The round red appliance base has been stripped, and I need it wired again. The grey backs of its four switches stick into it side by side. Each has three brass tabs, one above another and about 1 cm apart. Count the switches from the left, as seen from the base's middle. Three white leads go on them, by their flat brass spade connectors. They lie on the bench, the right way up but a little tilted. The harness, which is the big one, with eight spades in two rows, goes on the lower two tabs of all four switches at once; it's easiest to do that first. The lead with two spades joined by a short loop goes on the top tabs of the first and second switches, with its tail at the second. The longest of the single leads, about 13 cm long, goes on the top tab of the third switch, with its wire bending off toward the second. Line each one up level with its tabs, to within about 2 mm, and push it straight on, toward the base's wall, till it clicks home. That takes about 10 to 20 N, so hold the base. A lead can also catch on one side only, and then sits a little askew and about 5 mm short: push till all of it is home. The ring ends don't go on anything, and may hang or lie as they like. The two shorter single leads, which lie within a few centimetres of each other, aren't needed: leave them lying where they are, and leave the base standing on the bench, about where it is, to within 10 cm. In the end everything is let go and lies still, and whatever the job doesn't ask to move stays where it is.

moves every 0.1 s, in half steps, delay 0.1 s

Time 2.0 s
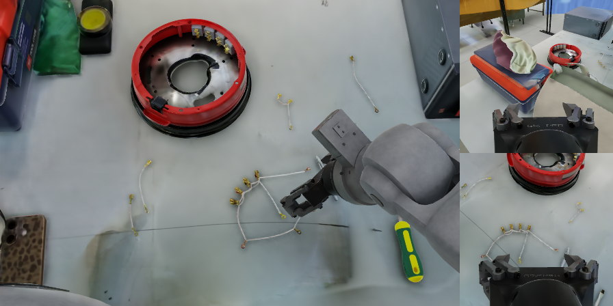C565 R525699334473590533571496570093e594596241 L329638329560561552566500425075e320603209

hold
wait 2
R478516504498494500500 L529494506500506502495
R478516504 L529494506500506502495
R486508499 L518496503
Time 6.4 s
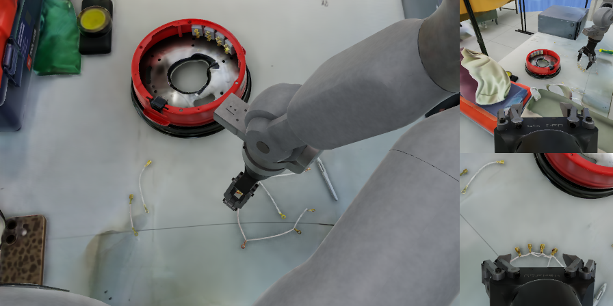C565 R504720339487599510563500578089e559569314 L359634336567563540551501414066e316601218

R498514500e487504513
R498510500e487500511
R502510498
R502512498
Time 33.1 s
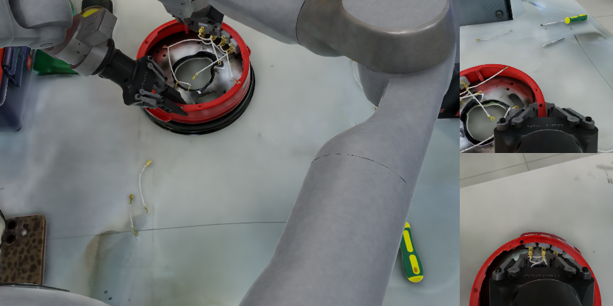C565 R486707415507594533595504470030e541606330 L477709372569571486480500402014e377593336

R507494510 L497510488498502500490
R509492511502502498490 L497510484
R513490515 L496512480496504502490
R515488517506502498490 L496514476496504502490
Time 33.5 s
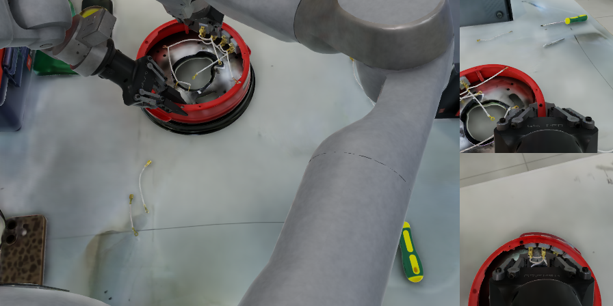C565 R486707415507594532595503470030e541605330 L477709372570570486480500402014e377593336

R515488517 L496514476496504502490
R515486519 L496516472494504504490
R520484521506504498490 L496518468494506504490
R520484523506504498490 L496518468494506504490
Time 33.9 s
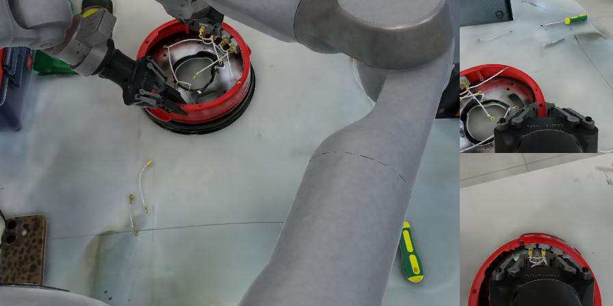C565 R486707415507594533595503470030e541605330 L477709372569571485480500402014e377593336

R522482524506504498490 L495518464494506502490
R522480528506504498490 L495520460492506503490
R524480528506504498490 L495520460492506503490
R520480527506504498490 L495520460492506505490
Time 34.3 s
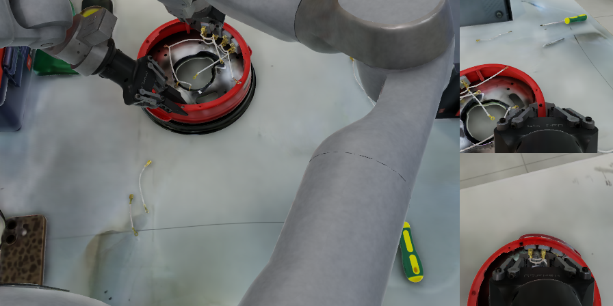C565 R487707416508594533595503469030e541605330 L477709372569570485479500402014e378593336

R518482523506502498490 L493520462494506504490
R518482523506502498490 L493520462494506504490
R518482523506502498490 L493520462494506504490
R518482523506502498490 L493520462494506504490
R518482523506502498490 L493520462494506504490
R518482523506504498490 L493520462492506505490
R518482523506504498490 L493520462492506503490
R511486515504502498490 L496516474496504502490
R507492510 L497510486498502502490
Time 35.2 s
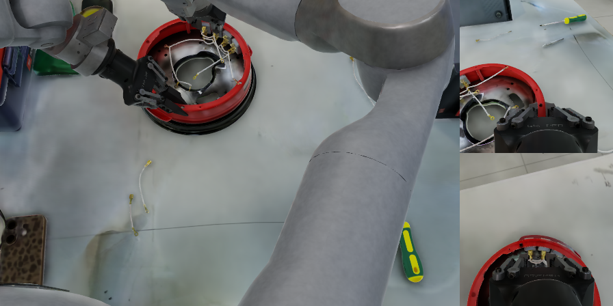C565 R487707416508594533595503470030e541605330 L477709372569570485479500402014e378593336

R504496506502500500490 L500508494500502502490
R500498500 L500504502500500502490
R500498502502500500514 L500504500
R500498500500500500509 L500506498
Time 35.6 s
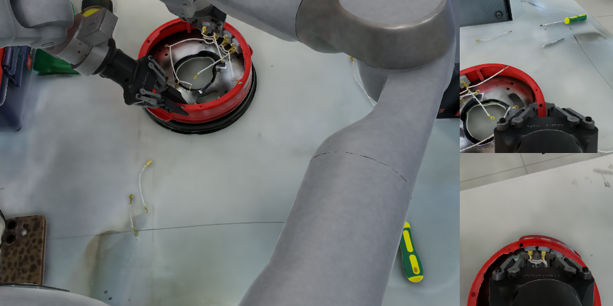C565 R487707416508594534595503469031e541605330 L477709372569571485479500402014e378593336

R500498500500500500507 L500506496
L498506496
L498506496
L500506496
R500480494 L500506496
R499462486 L498506496
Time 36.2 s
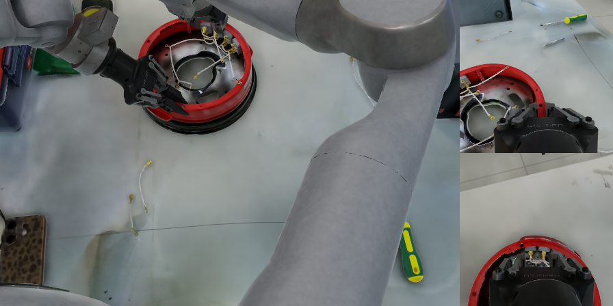C565 R487705416508594534595503469038e543603329 L477709372569571485479500402014e378593336

R525458486496492500500 L498506496
R551466484492486501500 L500506496
R552478492494492498500 L500506496
R552492494494490498494 L498506496
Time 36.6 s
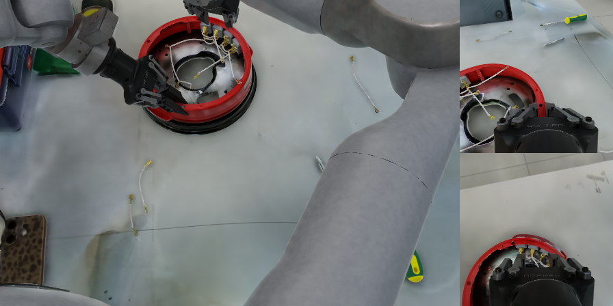C565 R495698414507595531597501475038e549600327 L477709372569571485479500402014e378593336

R560502491492484501494 L498506496
R584502496492486499500 L500506496
R554500500494492498500e515476491 L500506496
R548504498494492498500e508472495 L498506496
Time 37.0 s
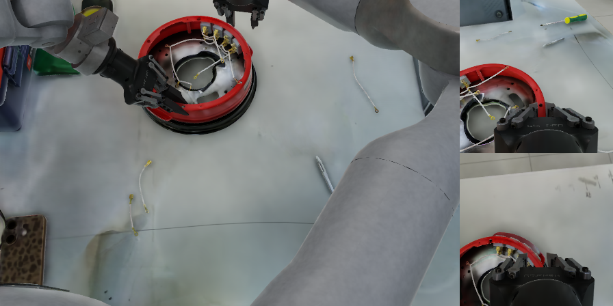C565 R506699412503597526599500486033e554595324 L477709372569571485479500402014e378593336

R560510497492486499500 L498506496
R582514498490486499500 L500506496
R558508500494494498500 L500506496
R566502503495490492492 L498506496
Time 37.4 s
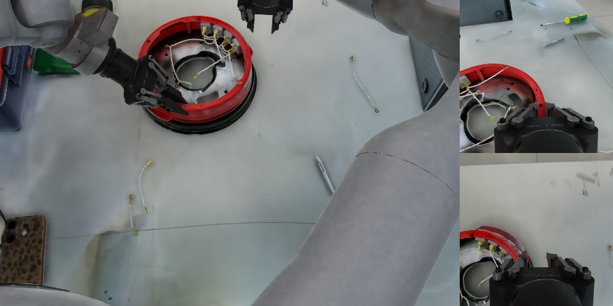C565 R516701412502598521600500493033e550586325 L477709372569571485479500402014e378593336

R564516497492484499493 L498506496
R596518499491482491495 L500506496
R581506504495492488500 L500506496
R570510503495492490500 L498506496
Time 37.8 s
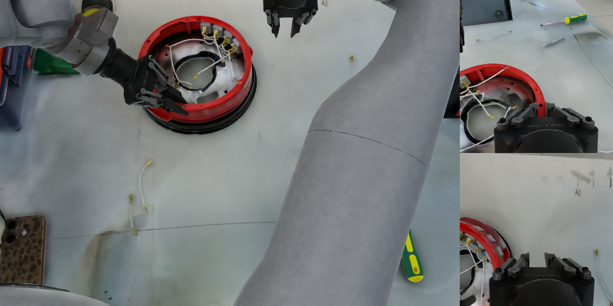C565 R528705411499599516600500503026e532574330 L477709372569571485479500402014e378593336

R560520497492486499500 L498506496
R584528496490484495500e428540528 L500506496
R562518499493490492500 L500506496
R556520500495490492493 L498506496
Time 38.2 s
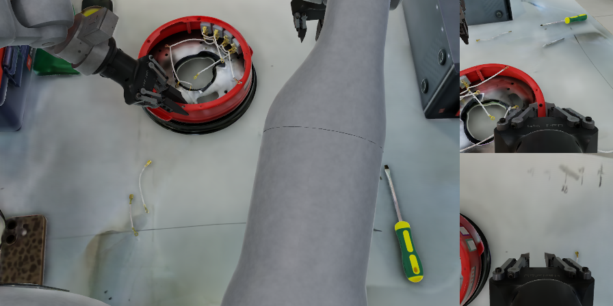C565 R539709410499599510599499512025e523579334 L477709372569571485479500402014e378593336

R556526498494486498493 L498506496
R568532495492488499495 L500506496
R552522498494494498500e497552508 L500506496
R540520501498496496500 L498506496
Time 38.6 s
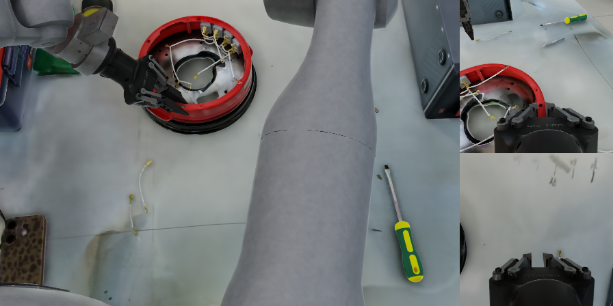C565 R548713409498600506598501519020e523587335 L477709372569571485479500402014e378593336

R530520502498496498500 L498506496
R530522498 L500506496
R530518498498498498500 L500506496
R522514498 L498506496
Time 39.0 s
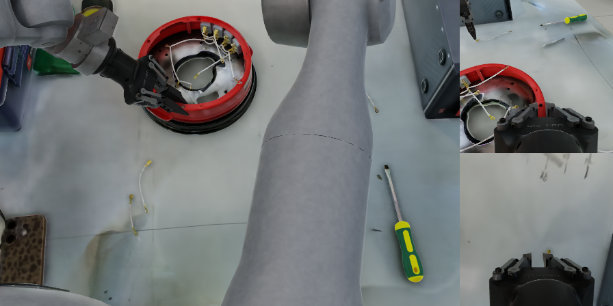C565 R553717410499600505598500521020e524594336 L477709372569571485479500402014e378593336

R518512499 L498506496
R516510497500498498500 L500506496
R514510497 L500506496
R510508499 L498506496
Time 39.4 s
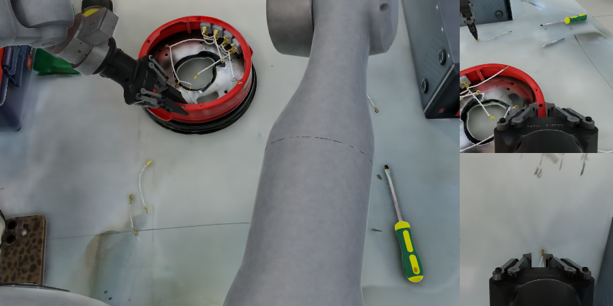C565 R556719410500600505598499522020e525597335 L477709372569571485479500402014e378593336

R512508497498498500500 L498506496
R514508497 L500506496
R510506499 L500506496
R506504498 L498506496
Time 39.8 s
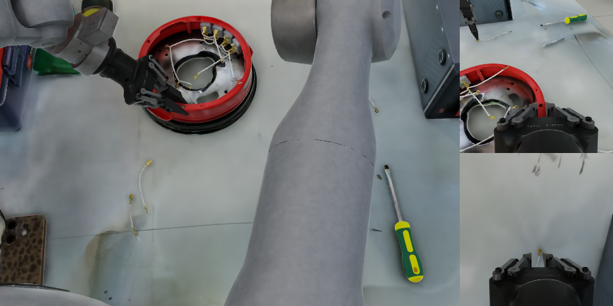C565 R557720409499600504597500523020e526599335 L477709372569571485479500402014e378593336

L498506496
L500506496
L500506496
L498506496
L498506496
L500506496
L500506496
L498506496
R502506500 L498506496
R504512500500498500500 L500506496
R504514500498496500500 L500506496
